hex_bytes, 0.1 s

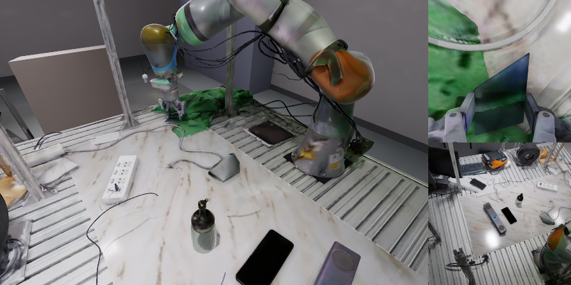R -195 550 993, 6 99 13, -92 0 39, 59. Camera 574, 0 58 81, 100 0 0

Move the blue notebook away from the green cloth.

8138077F08008008006D3
